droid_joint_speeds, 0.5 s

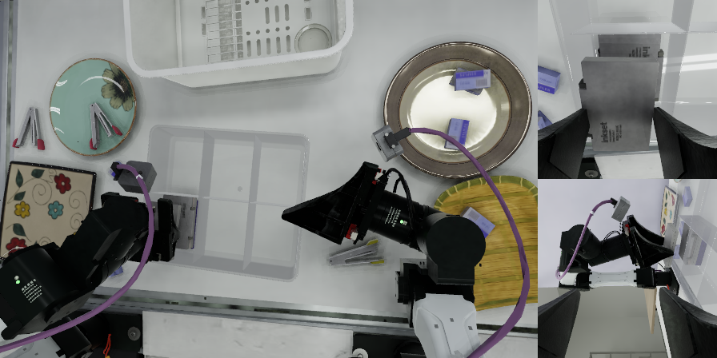R joints 0 85 23 62 -68 91, 268 -133 190, 36 93 0, -2 1 -100, 79. L joints -43 84 61 -53 -12 -34, 217 129 87, 31 -2 -95, -11 -99 -2, 60. Camera 298 -197 707, 2 20 -98, 1 -98 -20

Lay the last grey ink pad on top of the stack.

[0.00, 0.00, 0.00, 0.00, 0.00, 0.00, 0.16, 0.00, 0.00, 0.00, 0.00, -0.01, 0.00, 0.50]
